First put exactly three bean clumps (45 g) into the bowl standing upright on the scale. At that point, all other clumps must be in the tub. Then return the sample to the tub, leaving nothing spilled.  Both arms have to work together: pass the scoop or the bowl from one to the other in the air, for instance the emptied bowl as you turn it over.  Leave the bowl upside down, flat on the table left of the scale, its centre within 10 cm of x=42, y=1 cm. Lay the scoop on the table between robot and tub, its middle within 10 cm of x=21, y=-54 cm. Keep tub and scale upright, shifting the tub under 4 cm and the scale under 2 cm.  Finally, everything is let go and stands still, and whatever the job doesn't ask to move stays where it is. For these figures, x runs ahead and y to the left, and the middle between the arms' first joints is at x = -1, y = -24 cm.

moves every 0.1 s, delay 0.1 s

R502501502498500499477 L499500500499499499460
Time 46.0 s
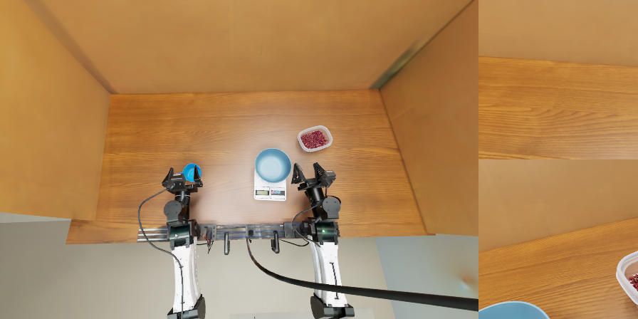C571 R571677306485503599595529514096 L447678303492508599600496508095

R503501504496499498477 L498501500498498497460
R507502509491498496489 L496502500495494493474
R507496513489495494500 L494501500493491489492
R507487517487492492500 L492495500493487486500
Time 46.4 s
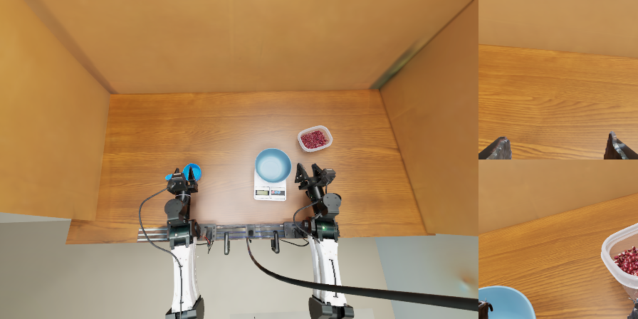C571 R575685309488519597595529506074 L447683303490518598599492511048

R506480520487489490500 L488486500494484484500
R506481521486487489500 L486484500494482483500
R507484522486486488500 L485486500494481482500
R509483524487486488500 L486486501495481481500
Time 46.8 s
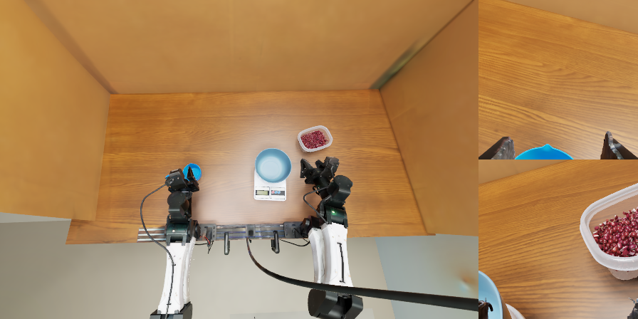C571 R580686314483545588596526505074 L445685302481534592594481527048

R511482526488487487500 L487486502495481481500
R513482527488488487500 L488486502495481481500
R515484528488488486500 L490486503495482481500
R518484530488489486500 L490486504496482481500
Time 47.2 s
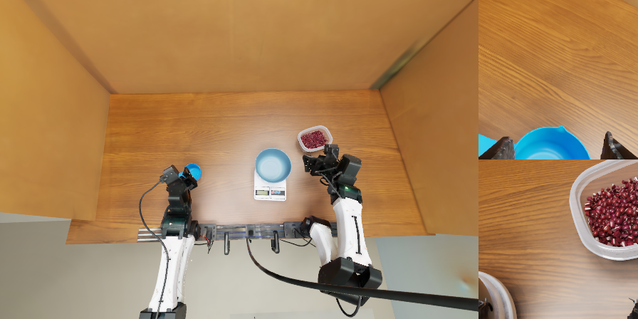C571 R583688319478568570597522510074 L441687302473551581584471546048

R521486530487490485500 L491486505496482481500
R523488530487491485500 L490487505496482482500
R523490531487491485500 L490487505496481482500
R524494531486491485500 L491488505496482481500
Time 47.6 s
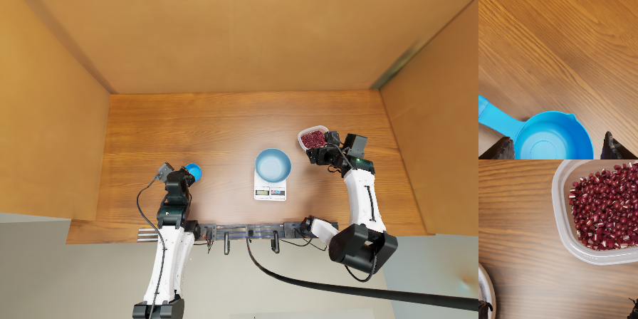C571 R588689325479584550598516514074 L439688301469566568569466564048

R523498531485491485500 L492488506496483481500
R522504532485490485500 L493489508496483481500
R521509532485490486500 L495490508495484481500
R522514531484491486500 L496490508495484481500
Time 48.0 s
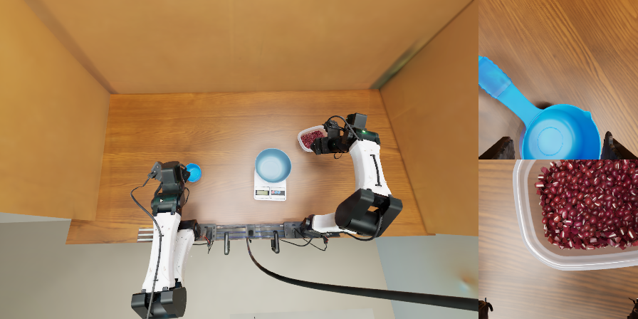C571 R594692332485595527598510519074 L436689300471580553550466580048

R522516530484491487500 L495491508495484481500
R516508523491493489500 L497488510500489487500
R515507522492493490500 L497490510499489487500
R513504520492493491500 L497491508497488487500
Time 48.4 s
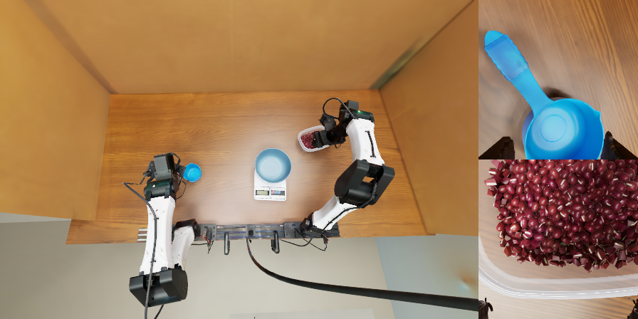C571 R599698337492599507597506523074 L434690300478589540534468589048

R512504521494494492500 L496491509498490489500
R509506516495495494500 L496492509498489488500
R507503514497496495500 L495492508496487486500
R505499514500496496500 L494493509494485484500
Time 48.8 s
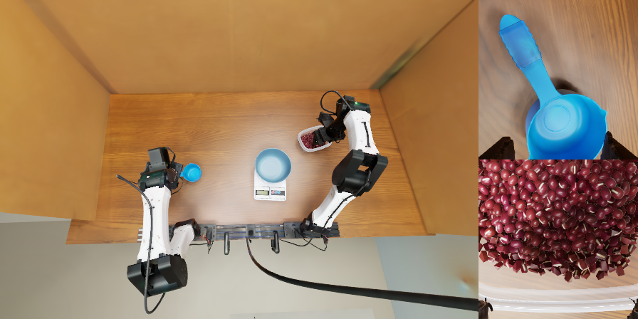C571 R602701341496600498597504526074 L433691300486595529519474595048

R503498511501496497500 L494494510494484483500
R501497509501497498500 L494494510494484483500
R500497509502497498500 L495495510494484483500
R500497509502497498500 L495495510494484483500
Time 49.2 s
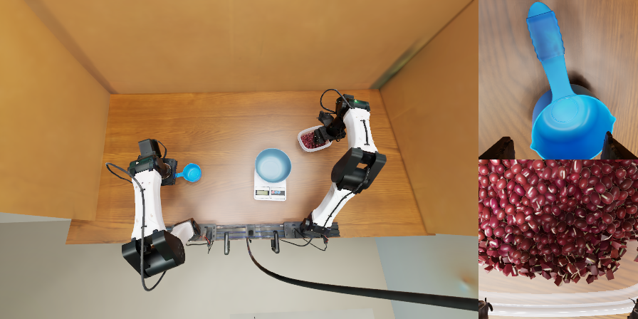C571 R603701341498600497596503526074 L431692300498599514500486599048

R500498508502497498500 L494496511494484483500
R500498507 L494496510494485484500
R500499504 L495496510495486486500
R500500503 L496495510497489489500
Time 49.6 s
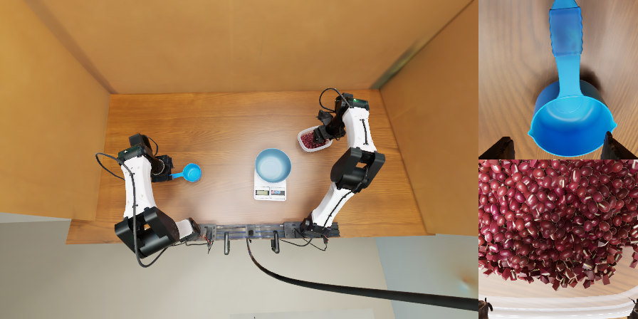C571 R603701343499600498596501529074 L429693300514599503484499599048

R500500501 L496494510499491492500
L497494509501494496500
L497494508502496498500
L497494508502497499500
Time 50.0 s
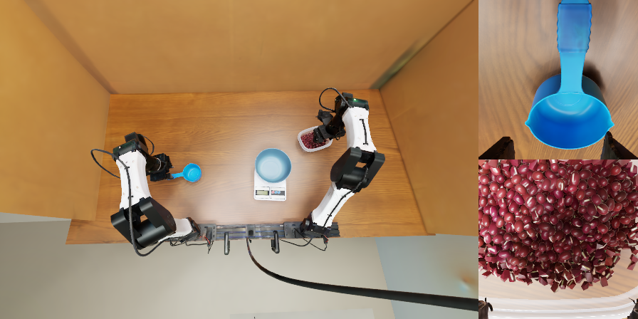C571 R603701343499600498596501529074 L429693301520598501479503598048

L497495507502497499500
L497495507502497500500
L498496505
L498498503
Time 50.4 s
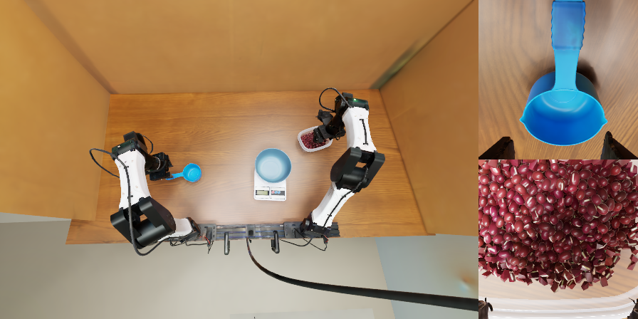C571 R603701343499600498596501529074 L428692302520598503477502597048

L499499502
hold
hold
hold
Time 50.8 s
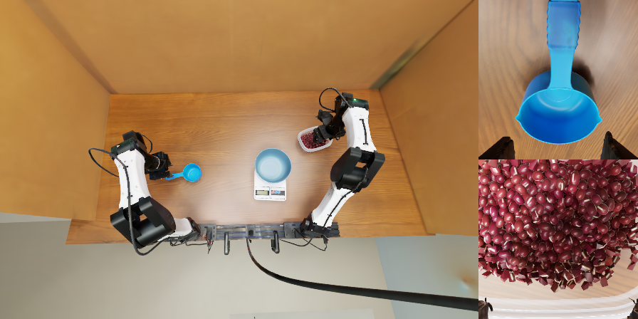C571 R603701343499600498596501529074 L428692302520598504476501597048

hold
L498504500
L495509499
R499504500498500500500 L490521497499501499500
R497508500496500499500 L486532496499503499500
R494518501493499498500 L487543491497504499500
R492526499490499497500 L490547489497505498500
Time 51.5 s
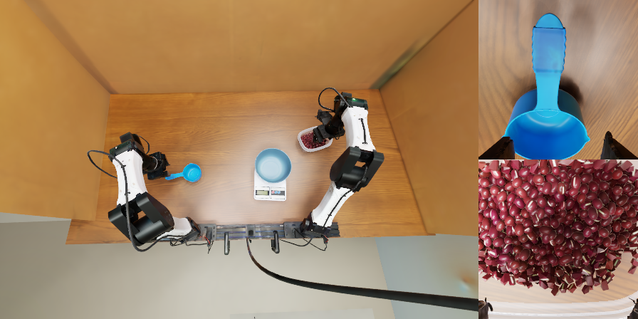C571 R602703344500600496595501531074 L423698304519598506474499597048

R495521499492500497500 L495534489497505499500
R498521499494500497500 L500531489497505499500
R500521499495501497500 L502531492498504500500
R501522499497501498500 L504532491497503499500
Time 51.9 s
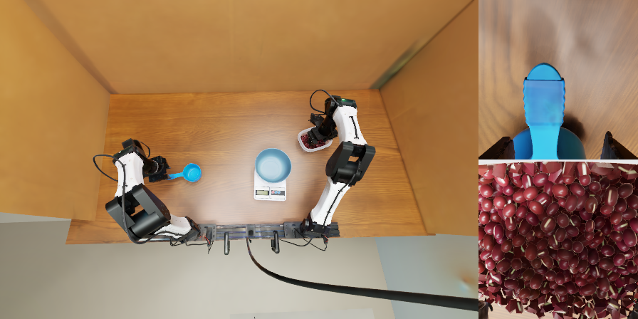C571 R600710343502599487594502533074 L420708304519598506477498597048

R500523497497502498500 L507530489496503498500
R501519495498502499500 L506522490497503499500
R500517490496502499500 L506517491497502499500
R500514490496502500500 L506512491497502500500
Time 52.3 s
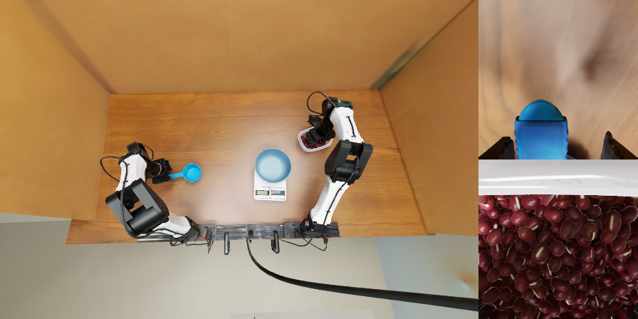C571 R600714344504599488594501533074 L421714303520598505477500597048

R500511491496501500500 L506510491497502500500
R500510492497501500495 L505509491497502500495
R500510493497501500495 L504508492498502500495
R500510492497501500494 L504508492498502500494
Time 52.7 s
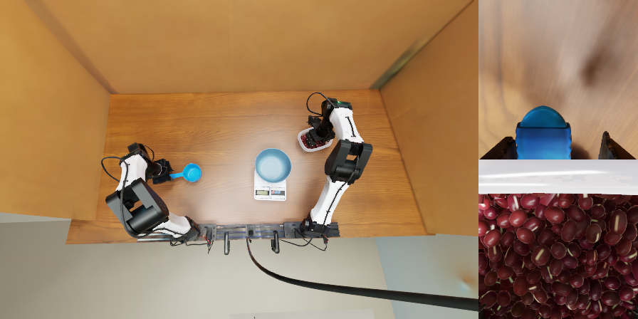C571 R600714344504599487594501533070 L421715303521598505477500597044

R500509493497501500494 L504506494498502500494
R500507494498501500494 L502503497499502500494
R501504497499501500494 L500501498500501500494
R500502498499501500494 L500501499500501500494
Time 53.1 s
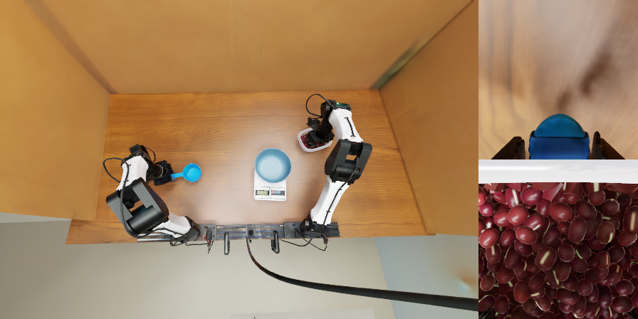C571 R600716342504599485595502532061 L422716301521598503478502597035

R501501500500501500494 L500500499500501500494
R501501500500501500494 L500500500500500500494
R500501500500501500495 L500500500500500500494
R500501500500500500495 L500500500500500500494
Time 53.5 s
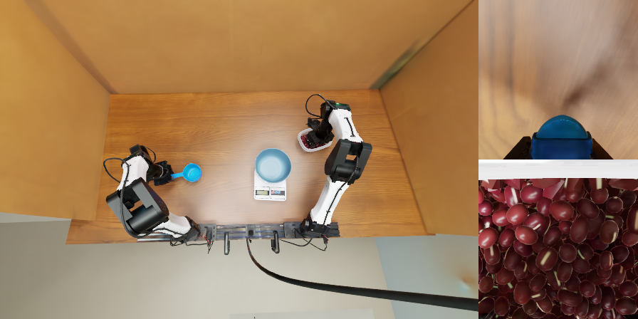C571 R600716342504599485595501532058 L422716301522598503479502598026

R501501500500500500507 L500500500500500500494
R501500500 L499500500500500500494
R500500500 L500500500500500500494
L500500500500500500495
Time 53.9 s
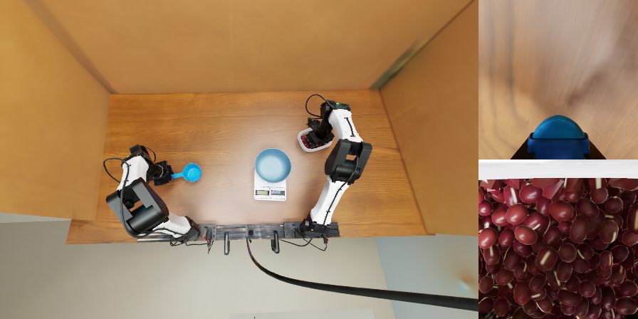C571 R600716342504599485595501532058 L422716301522598503479502598023

L500500500500500500507
R500497500 L500496499
R500493500 L500491499
R500482502501500501500 L501480497
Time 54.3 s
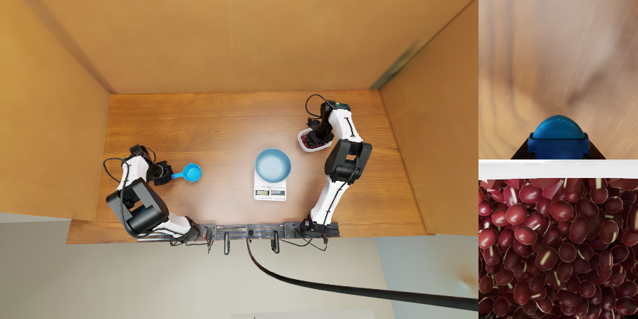C571 R600716342504599485595501532058 L422716301522598503479502598023

R500471505504500501500 L502468497
R499459509509500502500 L499457501503500503500
R499450513514500503500 L495450507506500504500
R498447512515500503500 L494458507507500504500
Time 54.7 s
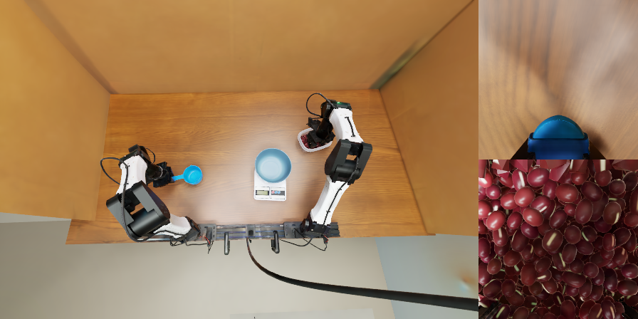C571 R599714341503599483595502532058 L424708297524597498479507598023

R499444513517500504500 L495468507506500504500
R499453512515499503500 L497478506505500503500
R499464510511499503500 L497483506504499502500
R498471508509499502500 L497485506504499502500
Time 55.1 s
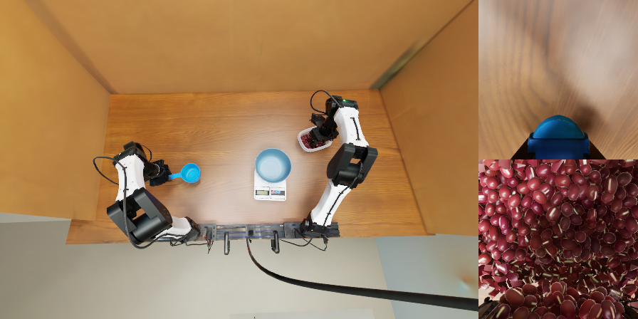C571 R599707342501600491595501531058 L424704298523597499479505598023

R499473508508499502500 L497485506504500502500
R499473508508499502500 L497485506504500503500
R499473508508499502500 L497485507505500503500
R499476507508499501500 L497488506504500502500
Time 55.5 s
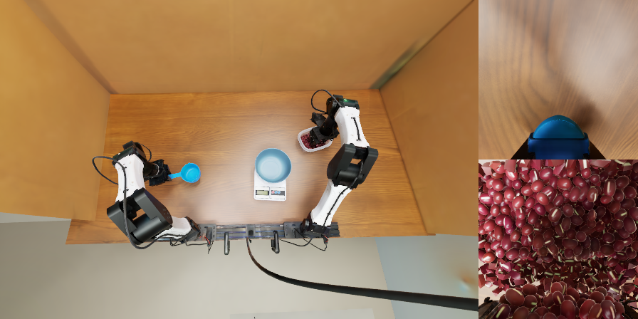C571 R599704343500600493595502531058 L424702298522598501479504598023

R500482505506499501500 L498493503
R500491502 L500497501
hold
R500503499
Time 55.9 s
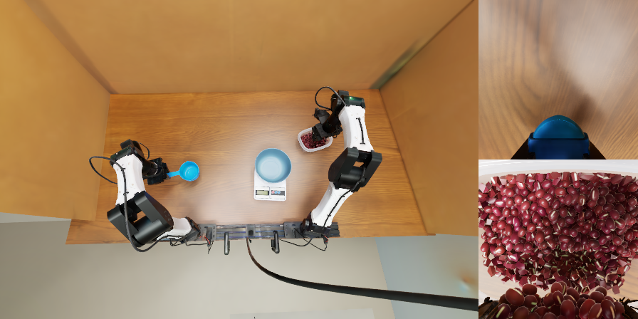C571 R599699345500600499595501532058 L423701299521598503479502598023

R500503499
R500503499
R500503499
R500503499
R500503499
R500503499
R500503499
R500503499
R495500496499502500500
R490496494499504500500
R479490487499507500500
R469485480500510500500
